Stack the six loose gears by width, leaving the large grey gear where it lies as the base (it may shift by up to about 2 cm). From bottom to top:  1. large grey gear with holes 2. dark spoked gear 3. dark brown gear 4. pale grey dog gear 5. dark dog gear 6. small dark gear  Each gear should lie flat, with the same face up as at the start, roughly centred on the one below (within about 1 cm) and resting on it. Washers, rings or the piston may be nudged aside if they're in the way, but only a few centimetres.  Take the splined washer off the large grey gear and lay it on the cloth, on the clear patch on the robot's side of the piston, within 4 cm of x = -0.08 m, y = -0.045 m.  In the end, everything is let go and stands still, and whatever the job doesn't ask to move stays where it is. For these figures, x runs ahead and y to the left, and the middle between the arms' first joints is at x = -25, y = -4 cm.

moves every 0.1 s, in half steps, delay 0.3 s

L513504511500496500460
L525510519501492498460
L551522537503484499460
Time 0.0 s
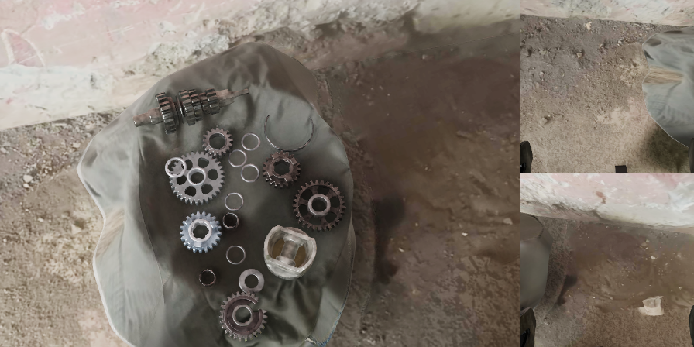C572 R576618326484587547595500532098 L410621268488591541596499530098

L565528552505476497460
L582536571509466499460
L587538581513456500471
L589552590513448500486
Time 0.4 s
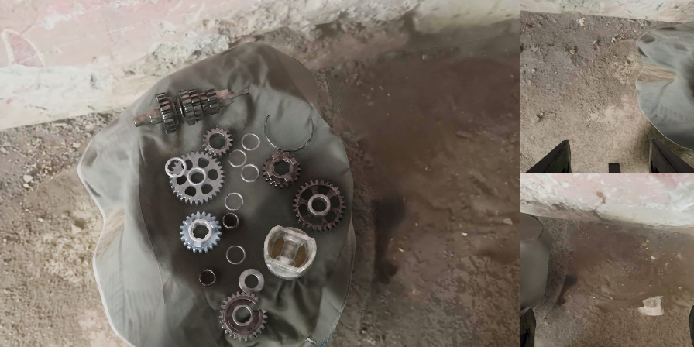C572 R576618326484587547595500532098 L417625271490592538595498530040

L587562595513442498500
L586570599513440498500
L588572598515440499500
L590580598518442497500
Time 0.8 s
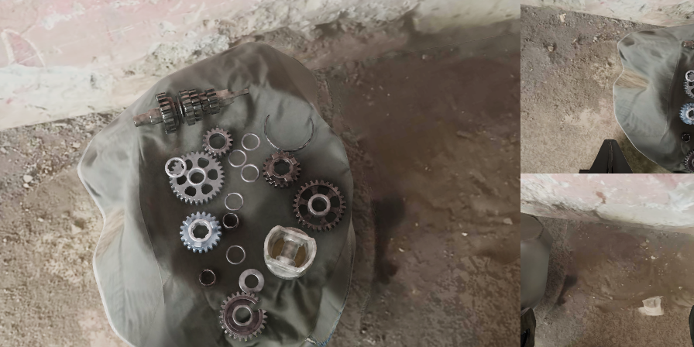C572 R576618327484587547595500532098 L433631280488592537593498537000

L593582597520444498500
L596584600522446497500
L599584603522448497500
L594582600522450497500
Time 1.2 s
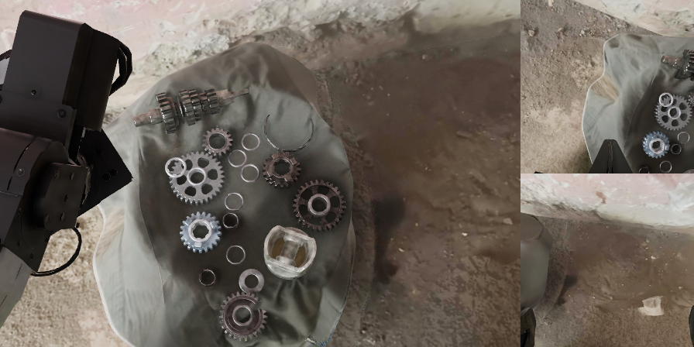C572 R576618327484587547595500532098 L450646293480593532583499555000

L586582591520454498500
L569570573517460499500
L557560558515466499500
L529554534508476502500
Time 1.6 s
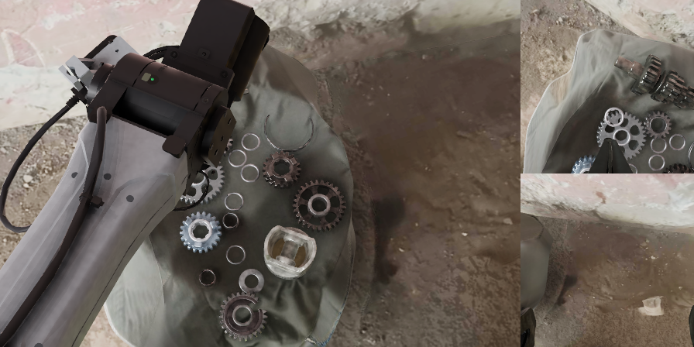C572 R576618327484587547595500532098 L470666309474592530568496573000

L508554515500484506500
L494536504498490508500
L493518502499492508500
L494502504502496507500
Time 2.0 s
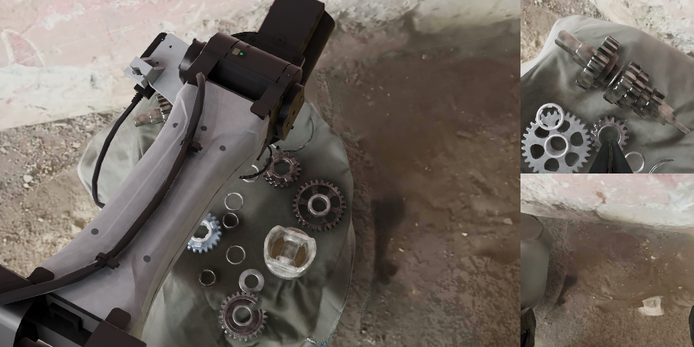C572 R576618327484587547595500532098 L480678317471591530558492581000

L494496504502496507500
L492498504502498507500
L493500502500498506500
L492502499499498508500
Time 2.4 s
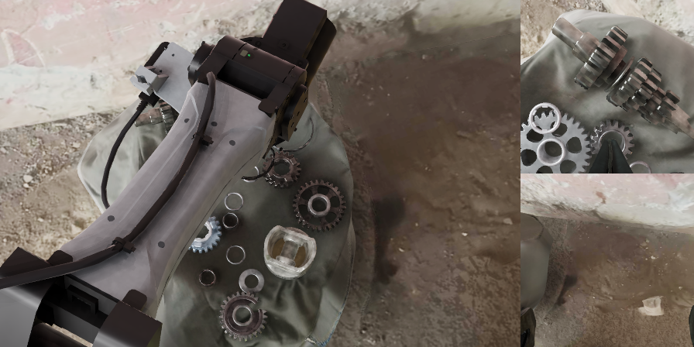C572 R576618327484587547595500532098 L480681317470591528555493583000

L492502499499498508500
L492502499499498508500
L492502499499498508500
L492502499499498508500
L494502500500498506500
L494502498
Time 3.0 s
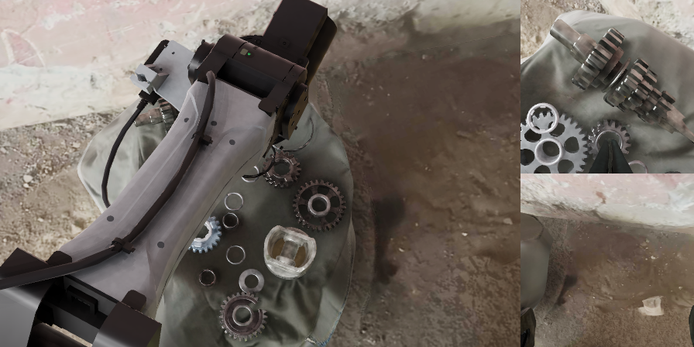C572 R576618327484587547595500532098 L480681318470591528555493583000

hold
hold
hold
L503506497497500501500
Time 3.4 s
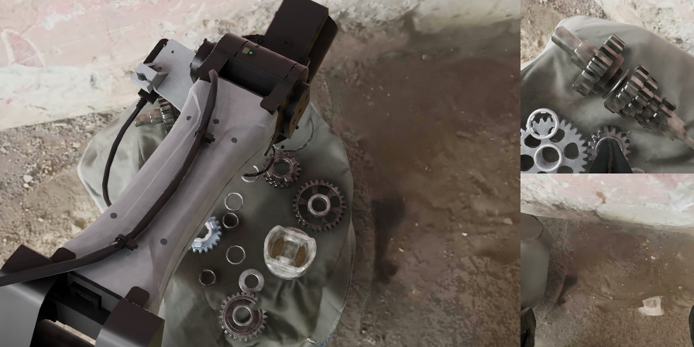C572 R576618327484587547595500532098 L479681318467590528554493584000

L508510496495500503500
L509512497493500502500
L509514497493500502500
L508516494493500502500
L506516494
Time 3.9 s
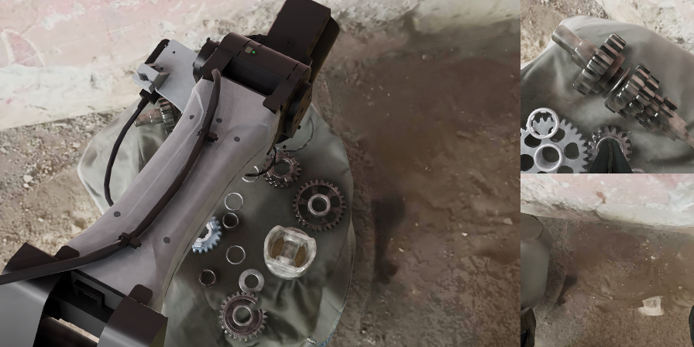C572 R576618327484587547595500532098 L479682318467590528554494584000

L504518493
L502518494496500501500
L502518494
L500524494493500502500
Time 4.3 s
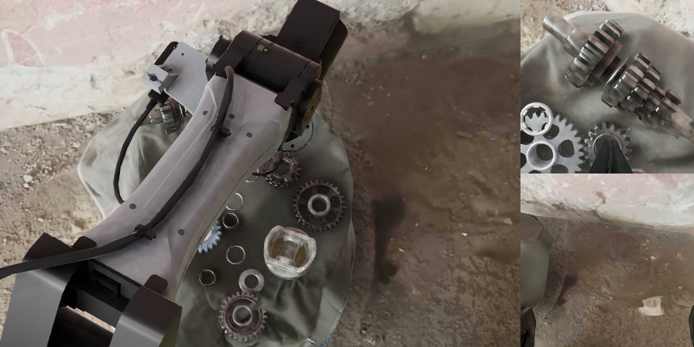C572 R576618327484587547595500532098 L480684318466590526554497584000

L500526494493500502500
L500522494494500500500
L502518494494500500500
L502516494
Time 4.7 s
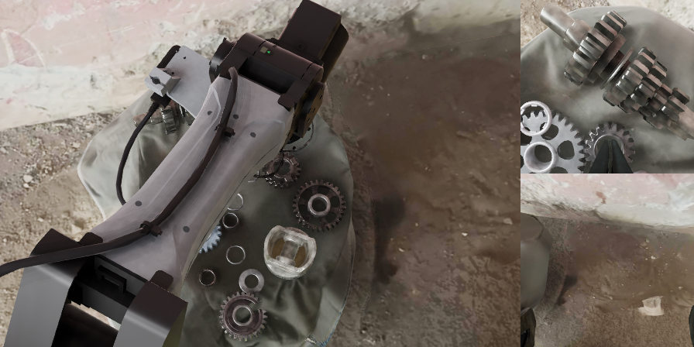C572 R576618327484587547595500532098 L481686318465590524554498584000

L502518494494500500500
L501522492494500500500
L501528492492500499500
L501530490492500499500
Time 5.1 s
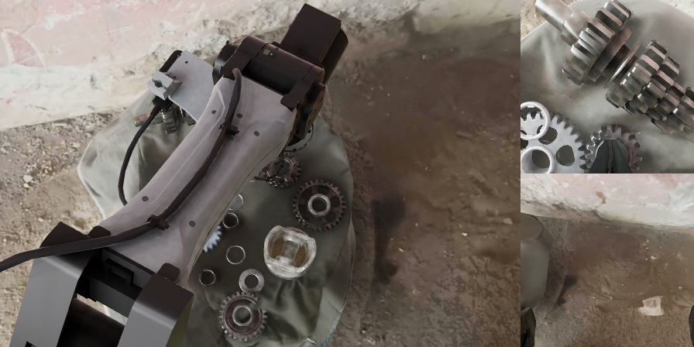C572 R576618327484587547595500532098 L480688317464591522554501584000

L499536489489500501500
L500500500500500500500
hold
hold
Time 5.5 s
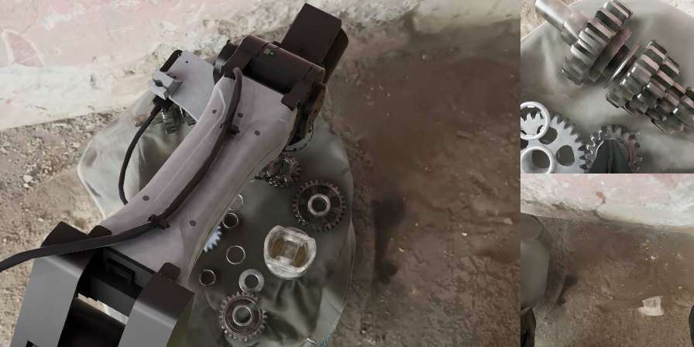C572 R576618327484587547595500532098 L480688317464590522554501584000

hold
L506508502
L511514504
L522516509
L534518513
L542516513
L543516510
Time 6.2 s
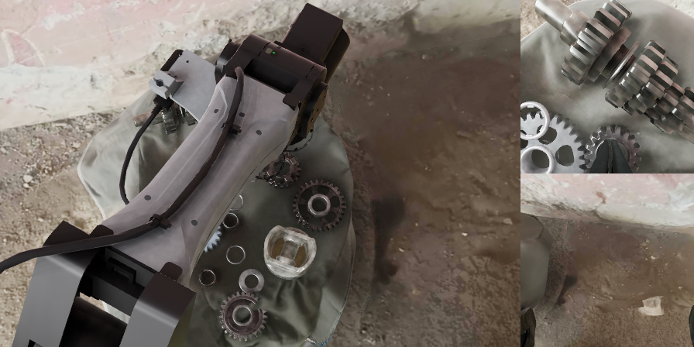C572 R576618327484587547595500532098 L481688318463590522554501584000

L535514503494500500500
L525510495492500499500
L510510489490498499500
L502504486492498499500
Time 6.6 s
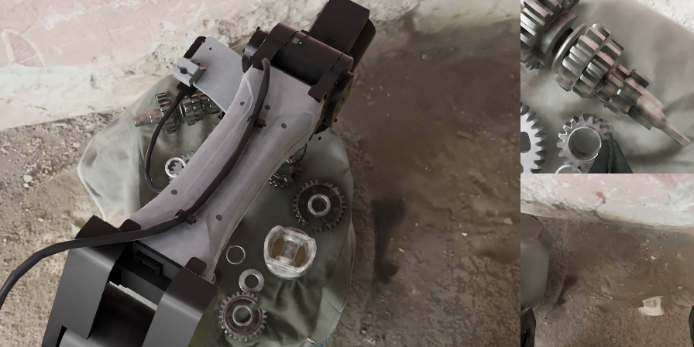C572 R576618327484587547595500532098 L487688322463589526555498584000

L502502488494498498500
L501504490494500498500
L502504492
L502504492
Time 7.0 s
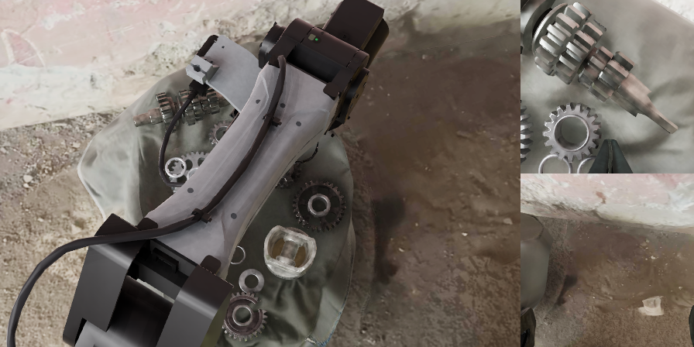C572 R576618327484587547595500532098 L489689322463590524554500584000

L502504492
L502504492
L502504492
L502504492
L502504492
L502504492
L502502494
L501502496
L501502496
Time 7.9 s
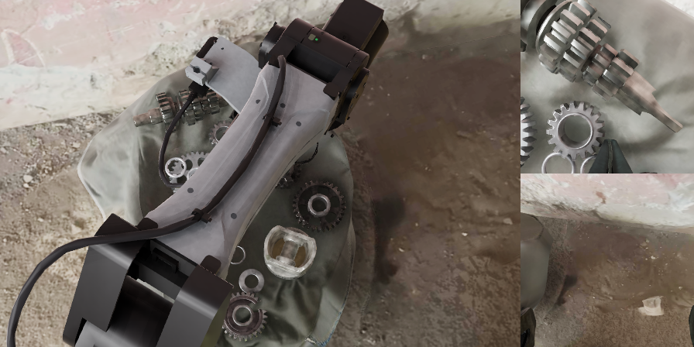C572 R576618327484587547595500532098 L489689322463590523554501584000

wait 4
L502480501501500496500
L504458506507502492500
L492426504509502490500
L482396503513500492500
L466416500513500492500
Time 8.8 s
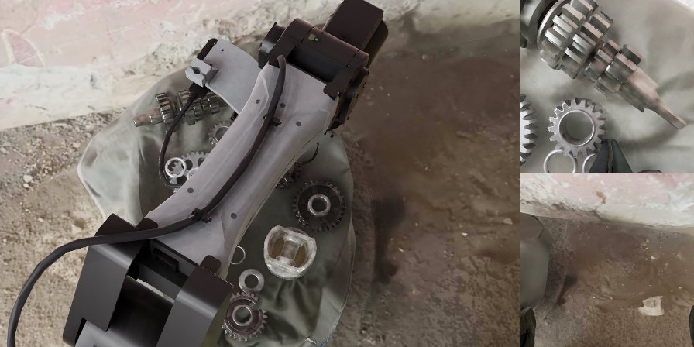C572 R576618327484587547595500532098 L489689321463590522554501584000

L453454497512500495500
L455502496503500499500
L475530505500500500500
L496518513
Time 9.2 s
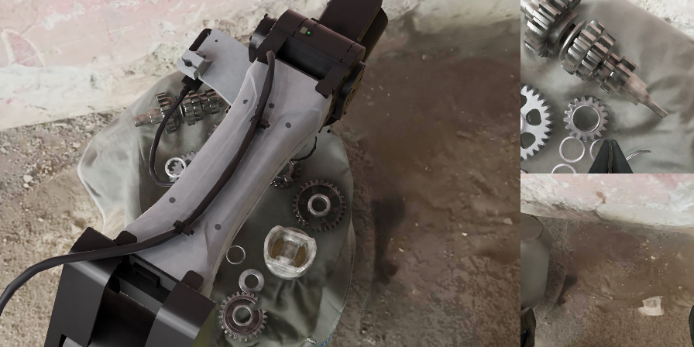C572 R576618327484587547595500532098 L487682320466591525555498584000

L503510511
L500510506
L499508504
L497508501
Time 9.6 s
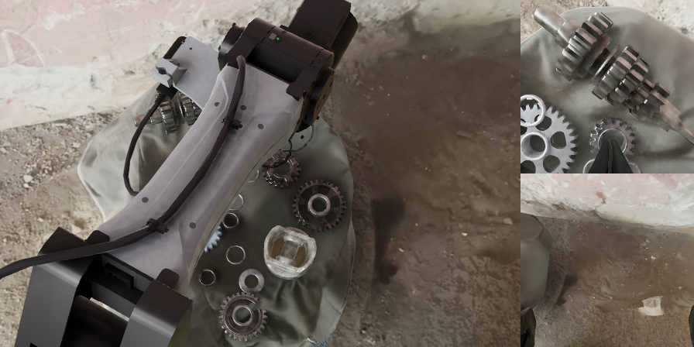C572 R576618327484587547595500532098 L482683319465591523554499584000

L497508501
L497508501
L497508501
L497508501
L497508501
L497508501
L496508501
L497508501
L496508501
L496508501
L496508501
L497506501
L497506501
L498506499
L498506499
L498506499
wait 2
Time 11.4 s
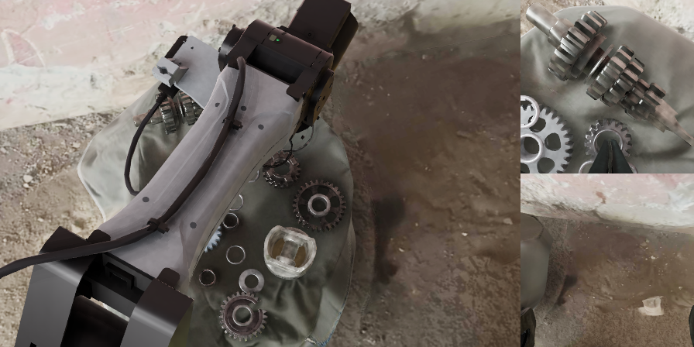C572 R576618327484587547595500532098 L483684320466591524554498584000

hold
L497504501
hold
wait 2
L498506499497500501500
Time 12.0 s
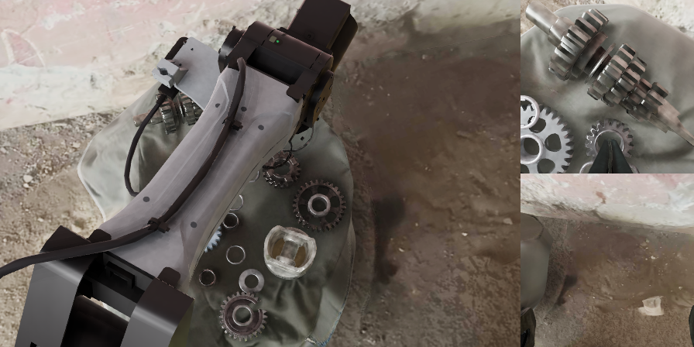C572 R576618327484587547595500532098 L483684319466591524554498584000

L496512499
L498512499
L499512497497500501500
L499514497496500501500
L499516497
L497518497
L499516497496500501500
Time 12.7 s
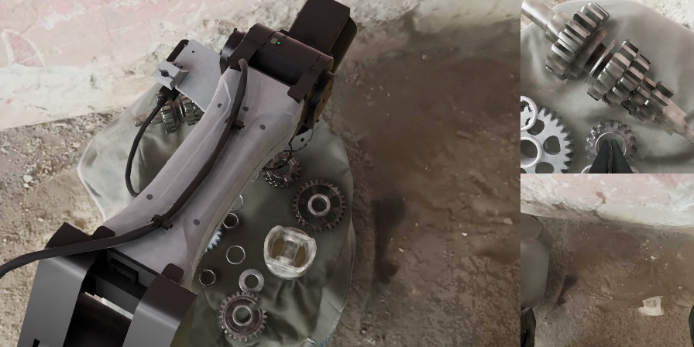C572 R576618327484587547595500532098 L483686319465591523555499584000

L499514497
L500500500500500500500
hold
hold
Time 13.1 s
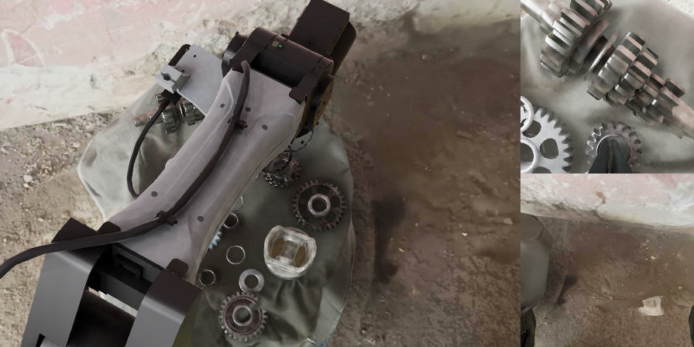C572 R576618327484587547595500532098 L483688319465591522555501584000

hold
L499514496496500501500
L498528493493500502500
L502532494492500504500
L506536494492500504500
L512534495492500504500
L512534495492500504500
L518534497493500502500
L522534497494498498500
L528534498495498496500
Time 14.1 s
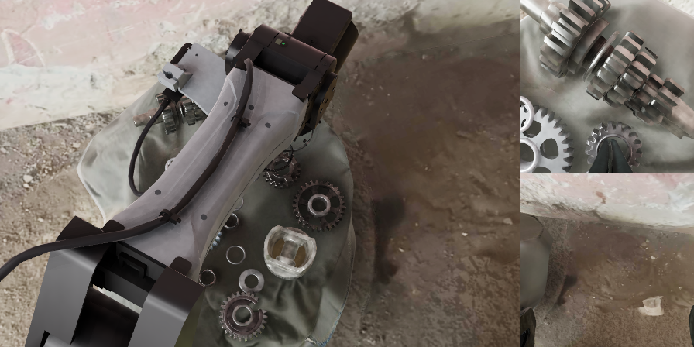C572 R576618327484587547595500532098 L483688319464591521555503583000

L532534498495498496500
L534528500497498495500
L532524498498498493500
L529518495498498493500
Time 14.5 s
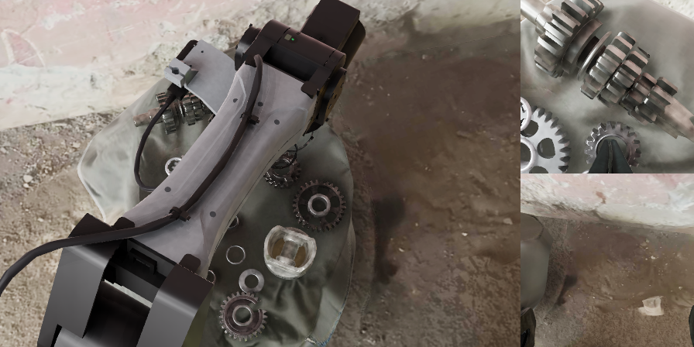C572 R576618327484587547595500532098 L483688320461590521555505583000

L527512496499498491500
L525514495498498493500
L523514493498498493500
L521514494498500493500
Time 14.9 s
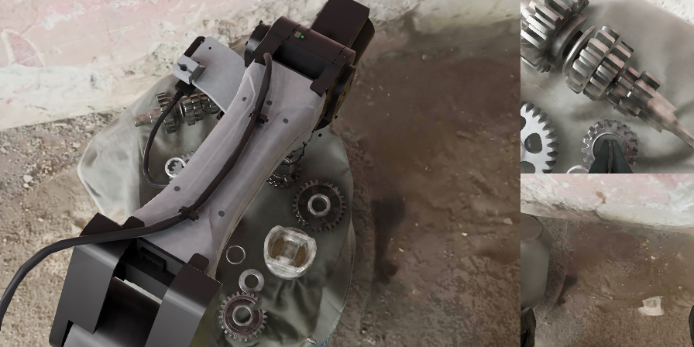C572 R576618327484587547595500532098 L485688321461589522555504583000

L521514494498500493500
L519514493496500494500
L519514493496500494500
L519514493496500494500
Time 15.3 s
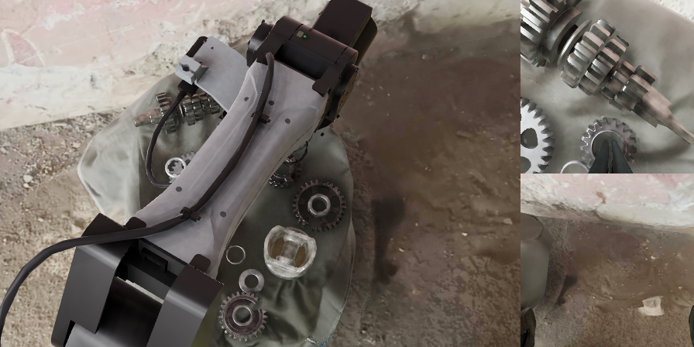C572 R576618327484587547595500532098 L486688321462590522555503584000

L519514493497500495500
L519514493
L519514493
L517514493
L517514493
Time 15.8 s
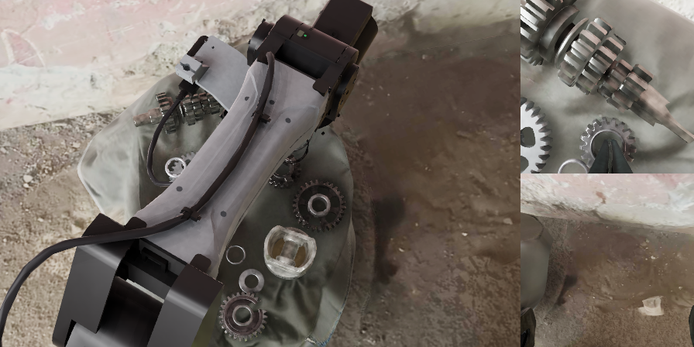C572 R576618327484587547595500532098 L486688321462590522555503584000

L517514493
L517514493
L517514493
L517514493
L517514493
L517514493
L517514493
L515514492
L515514492
L515514492
L515514492
L515514492
L515514492
L515524492495500496500
L516532490492500498500
L520532490492498498500
L523532488492498498500
L527532488495498496500
L529530488495500496500
L527524488496500494500
L526518490496500494500
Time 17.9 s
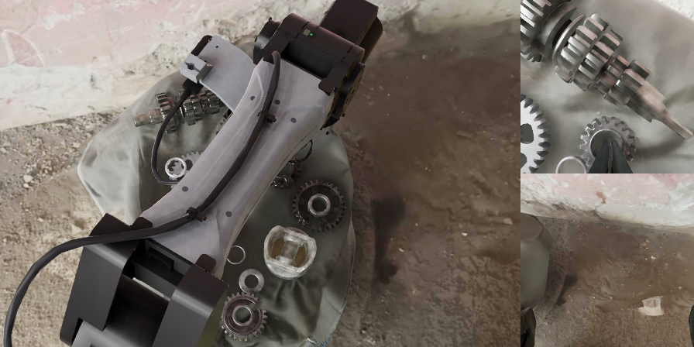C572 R576618327484587547595500532098 L487688321461590521555504584000

L523484495501500490500
L525450502508500488500
L500422494505506478500
L480396483502510469500
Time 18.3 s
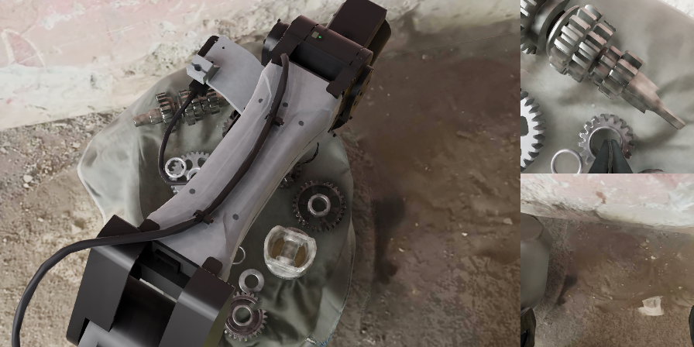C572 R576618327484587547595500532098 L489688321461589522555503584000

L437400467491520457538
L409408471488526446538
L401442474484530445524
L419472478485534449500
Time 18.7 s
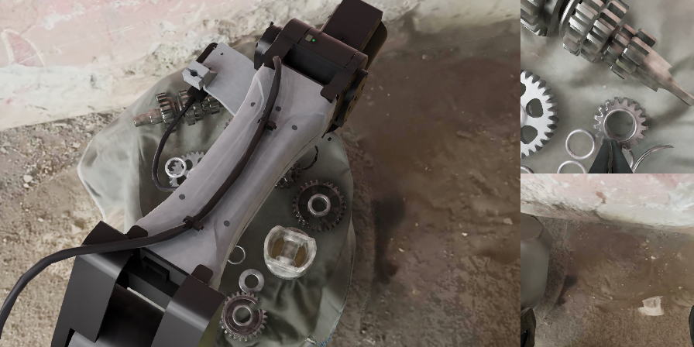C572 R576618327484587547595500532098 L488685317469593518558503582007

L468506488486530464500
L502522488488526477500
L520506498498518487500
L515504500501512492500
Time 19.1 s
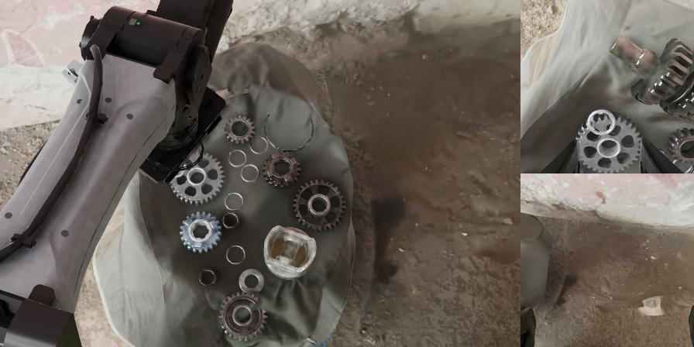C572 R576618327484587547595500532098 L470679311491599508561499579038

L508500501501506496500
L504496501
L502496501
L502496501
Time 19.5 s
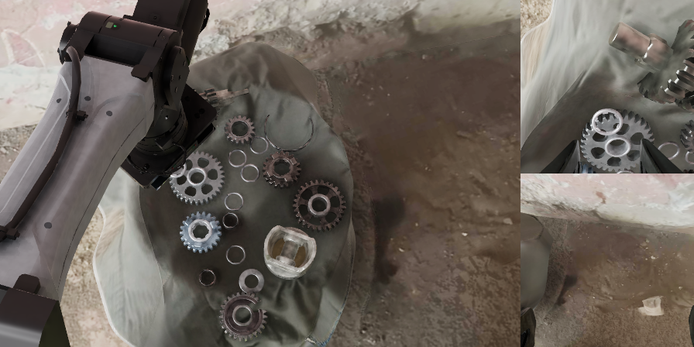C572 R576618327484587547595500532098 L470682310501600504568497573038

L502496501
L502494501
L502494501
L502494501
L502494501
L500494500
L499496502
L499496502
L499496502
L499494502
L499496502
L500496500
L499496502
L500496500
L500496500
L500496500
L500496500
L500494500
L500496500
L499500502500500500500
L499506502
L499506502
L500512500497500501500
L499518497495500503500
L499520497493500502500
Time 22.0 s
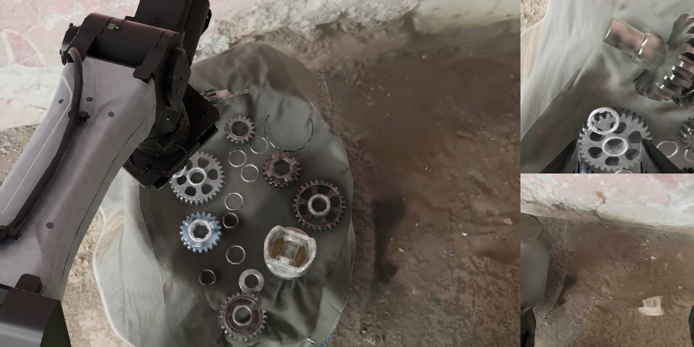C572 R576618327484587547595500532098 L471682310502600504569496572038

L499520497493500502500
L499516497
L500512500
L498512499497500501500
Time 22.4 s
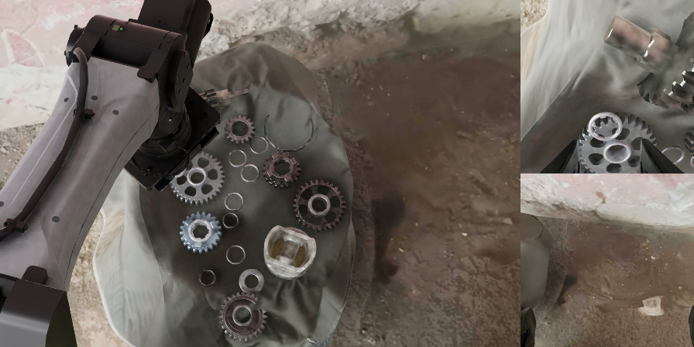C572 R576618327484587547595500532098 L471684309501600502569498572038

L499516497495500503500
L497520495493500502500
L497520495493500502500
L499518497
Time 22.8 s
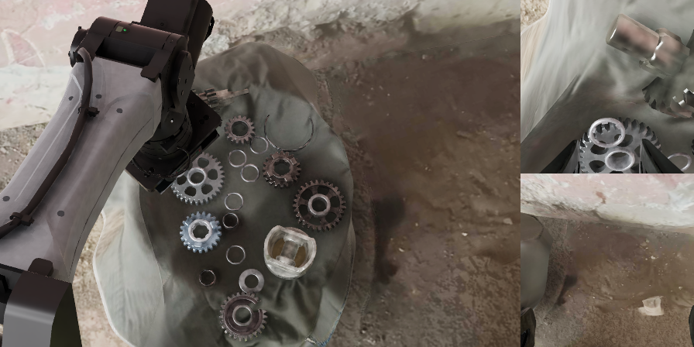C572 R576618327484587547595500532098 L470686309501600501569499572038

L498514499496500501500
L499518497
L497522495493500502500
L497526495493500502500
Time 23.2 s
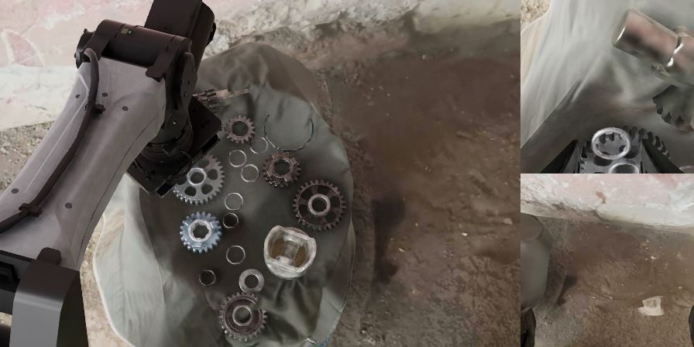C572 R576618327484587547595500532098 L470689309500600498569501572038

L500500500500500500500
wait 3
L501502498500500500495
L501502498500500500495
L499502497498500499491
L497502497497500501491
L497502497497500501491
L497502497497500501491
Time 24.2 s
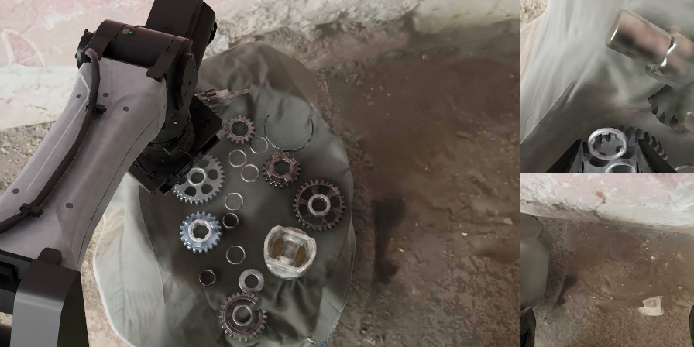C572 R576618327484587547595500532098 L471689309501600499570500572032

L497502497497500501491
L497502497497500501491
L497502497497500501495
L497500497497500501495
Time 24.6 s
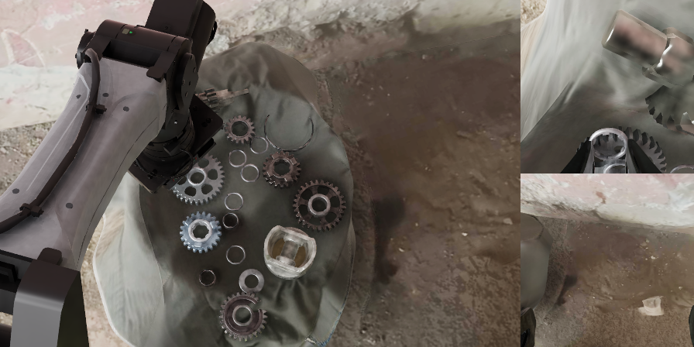C572 R576618327484587547595500532098 L471689309501600499570500572021

L499470502506500500495
L499440508513498498506
L521412481514504496500
L542384455514510496500
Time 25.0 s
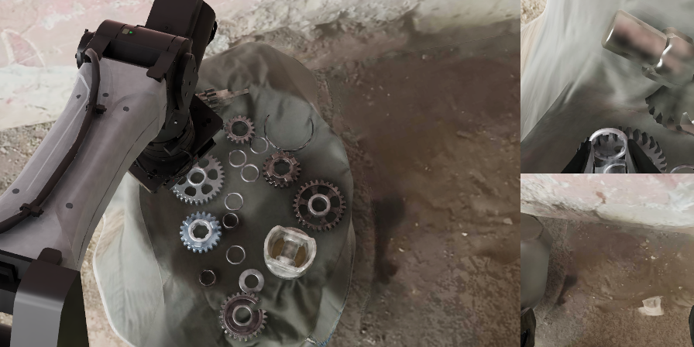C572 R576618327484587547595500532098 L471689309501600499570500572021

L575394417514520496500
L597426388512524495500
L602464371506524496500
L602482378506522496500
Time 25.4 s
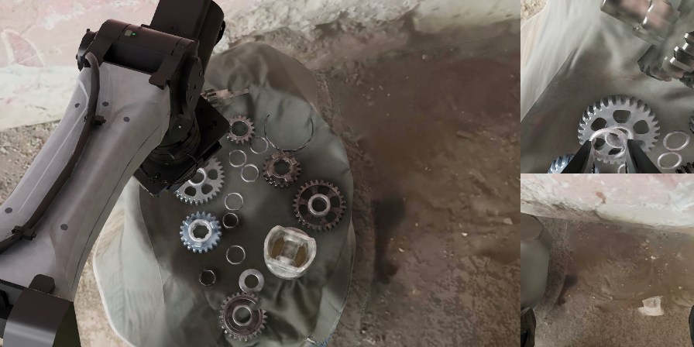C572 R576618327484587547595500532098 L475681306502600502573497569021

L603480388511520493500
L608474394512518489500
L584504428513510487500
L560538463512502489500
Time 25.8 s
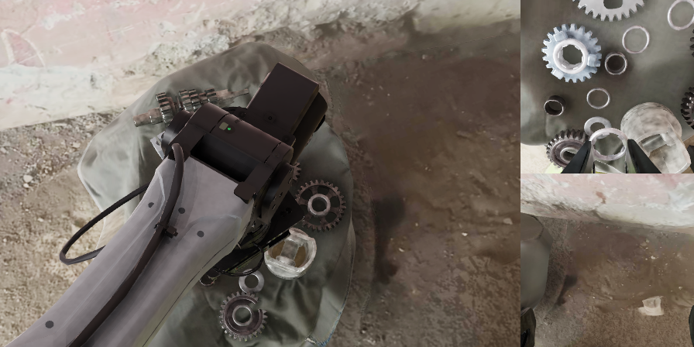C572 R576618327484587547595500532098 L491677282501600499584500554021

L524562491504494495500
L509566505499492502500
L507552511499492502500
L502538507499494504500
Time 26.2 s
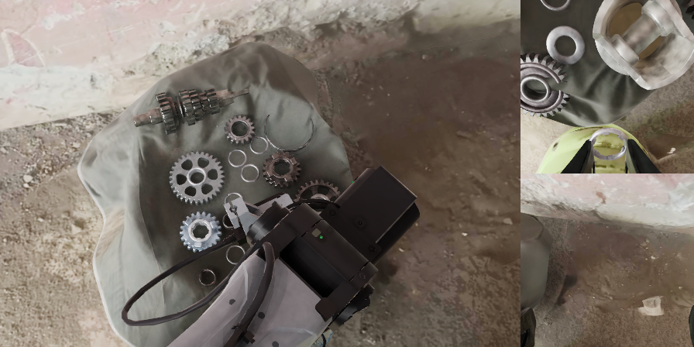C572 R576618327484587547595500532098 L503681268502600500590498544021

L501522504
L501514504499496502500
L501510504
L501506504
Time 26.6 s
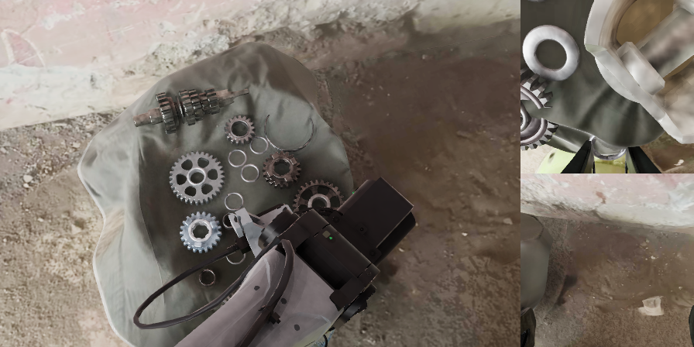C572 R576618327484587547595500532098 L504690268499600497589502545021

L501504504
L501504504
L501504504
L501504504
L501504504
L501504504
L501504504
L501504504503498499518
L501504504503498499518
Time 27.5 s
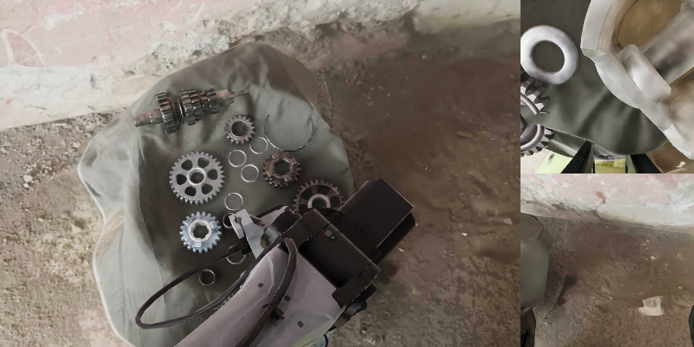C572 R576618327484587547595500532098 L504691268499600497589503546021

L503504503503498499511
L508504507
L508504507
L508504507
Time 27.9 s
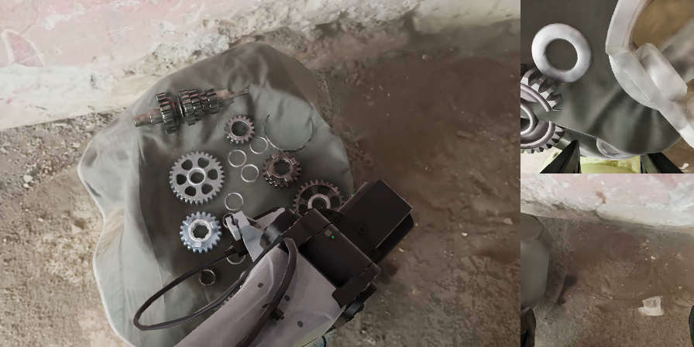C572 R576618327484587547595500532098 L502691267497600496589505546038

L513476513510500489500
L519448519516500482500
L519408527518506483500
L516370535518512483500
L520380574514536488500
L522412608515558492500
L516456627510576501536
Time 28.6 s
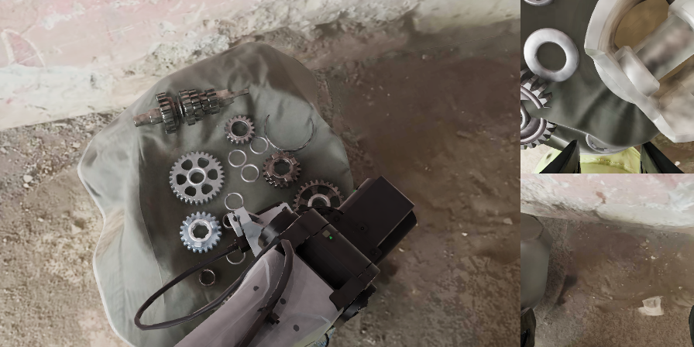C572 R576618327484587547595500532098 L504689268500600499588501547038

L513494624505586510536
L510524594503578511518
L508534568501568509500
L499538529498546508500
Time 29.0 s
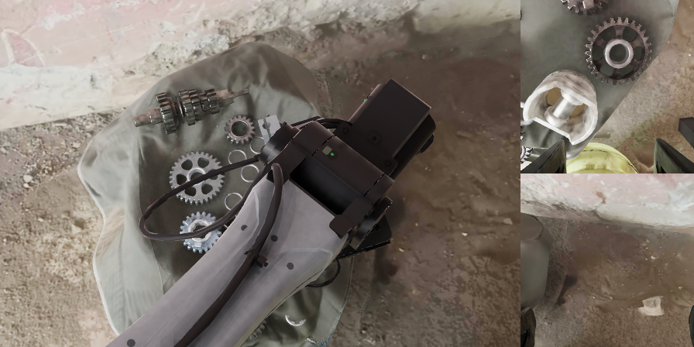C572 R576618327484587547595500532098 L510675288507599508597491525065

L496540511494530506500
L497520503497516503500
L498500506500510500500
L499486508503506497500
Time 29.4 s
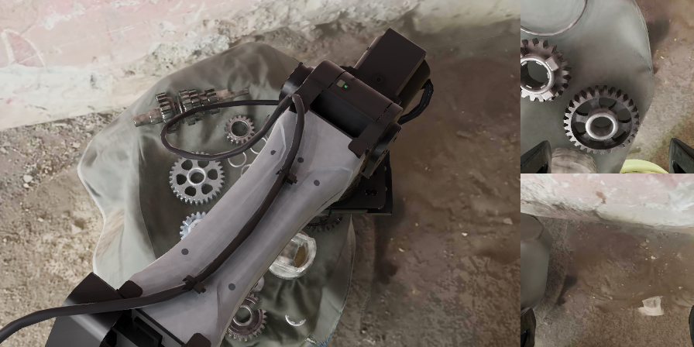C572 R576618327484587547595500532098 L511684298503600503600497496074

L501482509503504497500
L501482509503502497500
L501482509
L501482509505502497500
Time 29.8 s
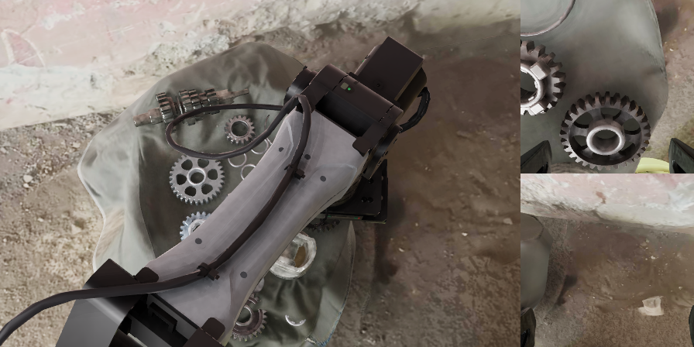C572 R576618327484587547595500532098 L510687297501600500600499492074

L501484509
L501484509
L501484509
L501484509
L501484509
L501484509
L501484509
L501484509
L501484509
L501484509
L501484509
L500486506
L498488506
